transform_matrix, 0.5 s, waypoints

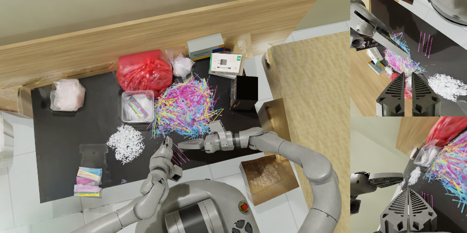R 508 -59 124, 26 92 -29, 40 -37 -84, 0. L 543 -3 158, 56 -29 -78, -35 77 -54, 23. Camera 353 27 1416, 22 -8 -97, -33 -94 0
right matrix: 0.880 0.399 0.256 0.508 -0.099 -0.373 0.922 -0.059 0.464 -0.837 -0.289 0.124; gripper: 0.000
left matrix: -0.752 -0.347 0.561 0.543 -0.571 0.768 -0.290 -0.003 -0.330 -0.538 -0.776 0.158; gripper: 0.023

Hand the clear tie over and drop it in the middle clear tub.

right matrix: 0.882 0.396 0.254 0.507 -0.099 -0.372 0.923 -0.059 0.460 -0.840 -0.289 0.124
left matrix: -0.753 -0.346 0.560 0.557 -0.569 0.769 -0.290 -0.010 -0.331 -0.537 -0.776 0.130; gripper: 0.024
